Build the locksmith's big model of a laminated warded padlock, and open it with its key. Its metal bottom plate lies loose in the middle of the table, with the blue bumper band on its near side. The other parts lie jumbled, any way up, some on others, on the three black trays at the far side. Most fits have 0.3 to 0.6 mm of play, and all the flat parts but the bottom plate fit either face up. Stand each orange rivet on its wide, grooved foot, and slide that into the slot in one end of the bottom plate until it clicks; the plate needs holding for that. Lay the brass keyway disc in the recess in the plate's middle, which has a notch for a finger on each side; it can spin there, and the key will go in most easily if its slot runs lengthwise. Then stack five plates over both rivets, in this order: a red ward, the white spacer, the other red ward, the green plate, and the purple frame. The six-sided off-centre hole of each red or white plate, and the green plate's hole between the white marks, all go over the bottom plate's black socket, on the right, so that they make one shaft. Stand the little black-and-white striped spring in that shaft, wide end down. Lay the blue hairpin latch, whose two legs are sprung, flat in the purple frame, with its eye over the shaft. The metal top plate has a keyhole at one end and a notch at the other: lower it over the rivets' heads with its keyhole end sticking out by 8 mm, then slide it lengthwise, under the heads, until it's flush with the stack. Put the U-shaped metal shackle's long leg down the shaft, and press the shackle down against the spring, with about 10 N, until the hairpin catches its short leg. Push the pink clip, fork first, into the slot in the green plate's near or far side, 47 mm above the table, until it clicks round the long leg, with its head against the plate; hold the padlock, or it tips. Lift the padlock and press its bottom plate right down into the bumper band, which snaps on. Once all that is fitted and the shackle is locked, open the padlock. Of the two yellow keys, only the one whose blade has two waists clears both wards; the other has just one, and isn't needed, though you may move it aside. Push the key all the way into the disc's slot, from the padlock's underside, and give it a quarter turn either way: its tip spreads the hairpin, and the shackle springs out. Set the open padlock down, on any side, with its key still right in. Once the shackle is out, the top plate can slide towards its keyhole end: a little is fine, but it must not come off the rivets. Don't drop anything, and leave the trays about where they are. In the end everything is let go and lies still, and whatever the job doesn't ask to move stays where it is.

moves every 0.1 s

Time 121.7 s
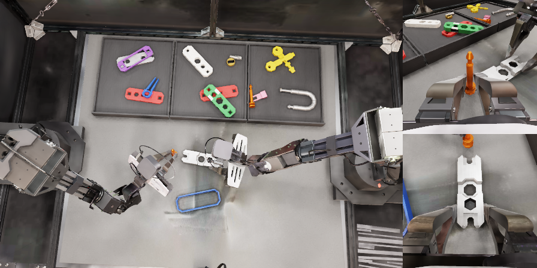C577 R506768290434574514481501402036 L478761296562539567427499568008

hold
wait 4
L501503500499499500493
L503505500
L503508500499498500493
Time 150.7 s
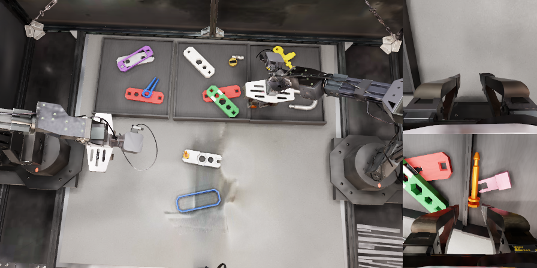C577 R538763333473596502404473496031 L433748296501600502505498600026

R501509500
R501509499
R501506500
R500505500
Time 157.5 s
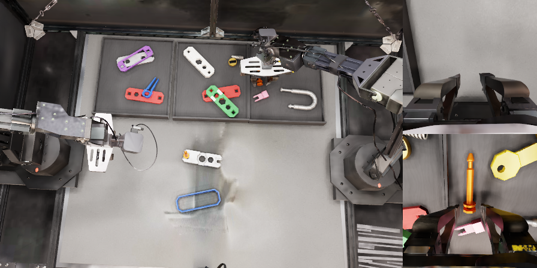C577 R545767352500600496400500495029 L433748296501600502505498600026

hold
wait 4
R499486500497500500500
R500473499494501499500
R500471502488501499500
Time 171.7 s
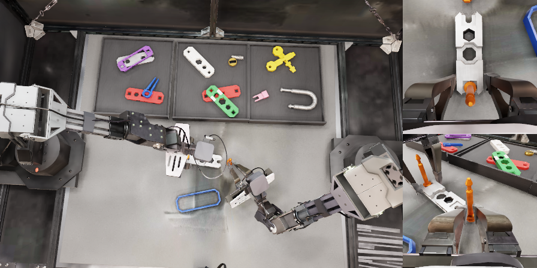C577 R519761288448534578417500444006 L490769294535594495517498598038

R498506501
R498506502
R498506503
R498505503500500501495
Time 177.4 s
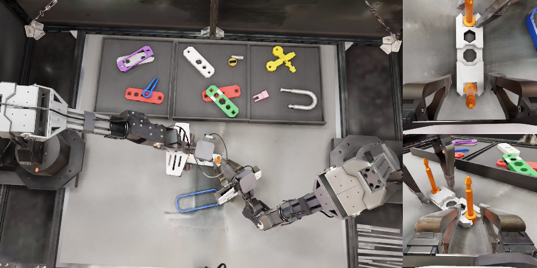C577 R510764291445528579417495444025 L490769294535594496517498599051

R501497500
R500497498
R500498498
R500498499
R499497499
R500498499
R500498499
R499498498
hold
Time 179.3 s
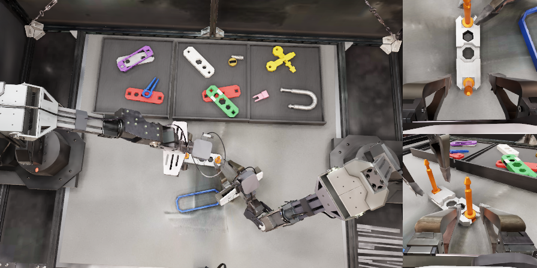C577 R511763289445527579417495444025 L488763294535594495517499599051

R507493489 L479474500
R509489489 L467484500
R509487489 L463489500
R507477493 L462492501
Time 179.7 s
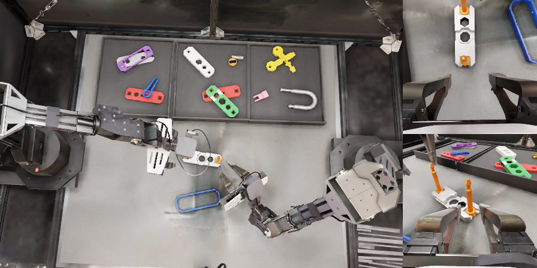C577 R514759286445528579417495444025 L477756294536593495517499599051

R504468496499500499500 L460494501
R502463498 L460496502
R501466503493501499500 L459496502
R501470507488502499500 L459497504
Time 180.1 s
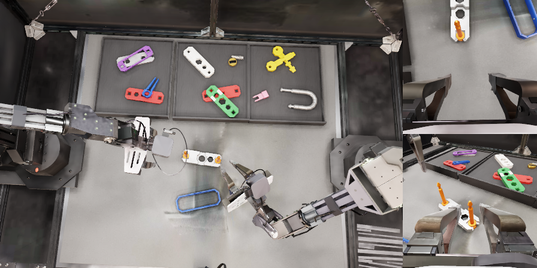C577 R515746285445532577417491445025 L463752293536593495517499599051

R501473511486503499500 L459498504
R501485522486504498524 L459499503
R501496530486504497524 L459498503
R501502535486504497513 L460499503
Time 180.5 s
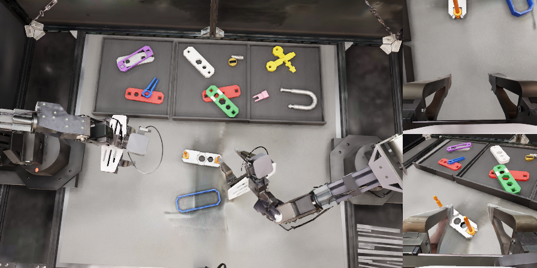C577 R515740292449546573415482451048 L449749294537593495517499599051

R501503536486504498500 L459499503
R501503536486505497500 L458499503
R501503534486504497500 L459499503
R501504536485505497500 L474501503500500503500
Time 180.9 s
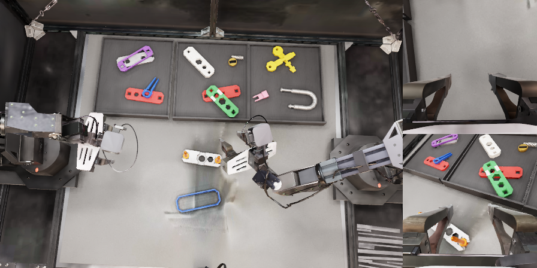C577 R517740304454559566412476460048 L436747295538592495517498599051

R501504539484506497500 L487504502500500504500
R500504533487505498500 L496505502500500503500
R497501533486506498500 L498505501500500503500
R495500534485506498500 L499506502500500503500
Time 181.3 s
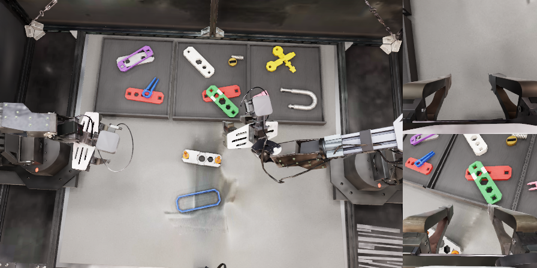C577 R519741316461572558408473470048 L434747295537593495517498598051

R495499533487506499500 L499506502500500503500
R496498535487507499500 L499505502
R495498535485508499500 L500502501
R495498533487507499500
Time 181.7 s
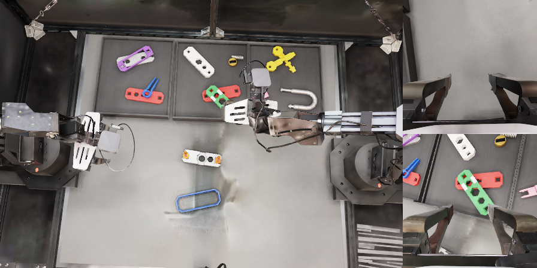C577 R521741328467581548406472483048 L434748295535593495517498598051

R496501536487509498500
R495502537486509497500
R495502533488508498500
R496502536487508497500
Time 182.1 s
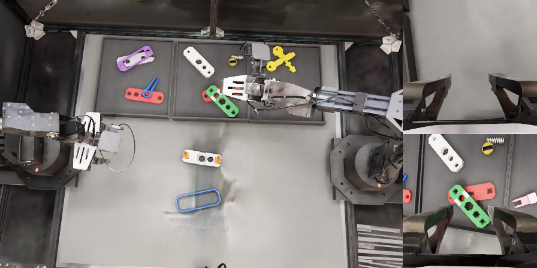C577 R522741340475589538404474497048 L434748295535594495517498598051

R495501538487509496500
R495502535489508497500
R497503537489509496500
R496501540488509496500
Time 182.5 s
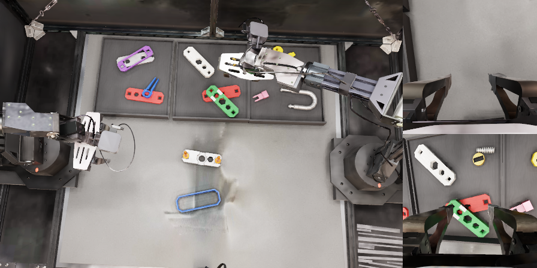C577 R522741351483595526403480510048 L434748295535594495517498598051

R496500536489507496500
R498502538489508495500
R497502541489509495500
R497502535491508496500
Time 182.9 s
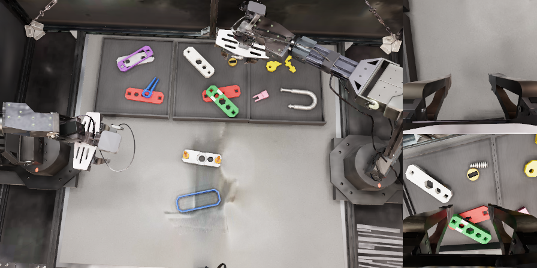C577 R523742363492599513403489523048 L434748295535594495517498598051

R499516528490509494500
R498527520490509493500
R496527515492508495500
R496524510496505498500
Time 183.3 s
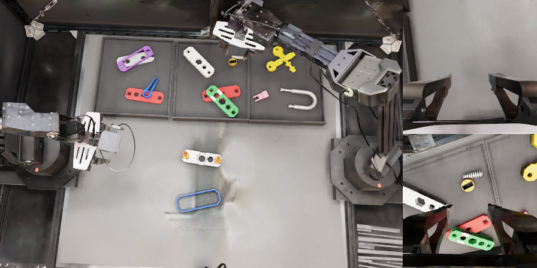C577 R524749368500600501406500533048 L434748295535594496517498598051

R496521508498503500500
R496520507
R496516507
R498514506
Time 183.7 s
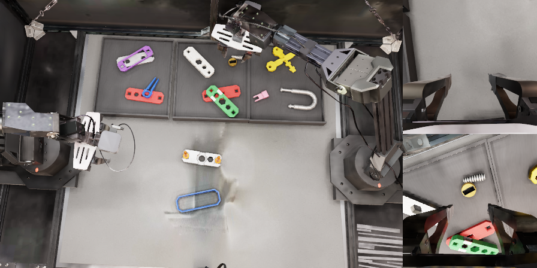C577 R523755369501600500406501534048 L434748295535594496517498598051

R498513504
R499513504
R499513504
R500513504500501500500
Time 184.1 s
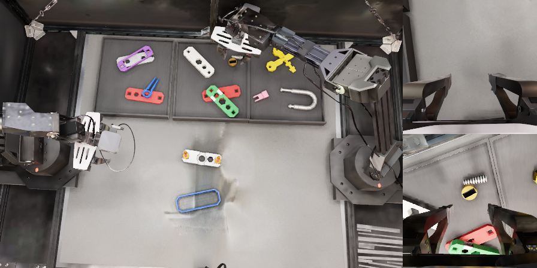C577 R523758369500600500406500534048 L434748295535594496517498598051

R500512505
R499508504
R500506505
R499504505
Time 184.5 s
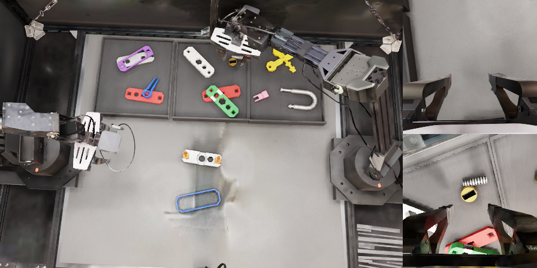C577 R523760369501600499406501535048 L434748295535594496517498598051

R500504505
R500504505
R499503505
R500502504
R499501502
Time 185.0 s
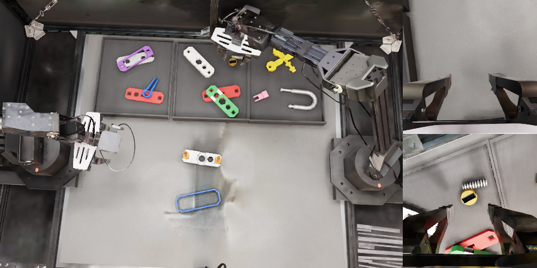C577 R523761370501600500406501535048 L434748295535594496517498598051

R499500502
R498499501
R498499501
R498499501
hold
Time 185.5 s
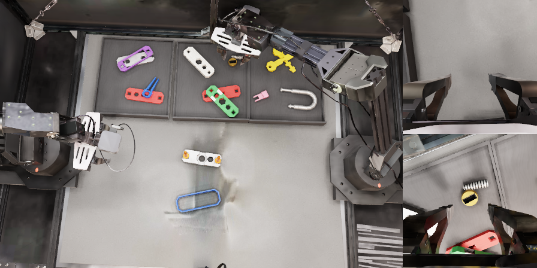C577 R523761370500600500406500535048 L434748295535594496517498598051

hold
hold
R500506499
R499510499499501500500
R501511499
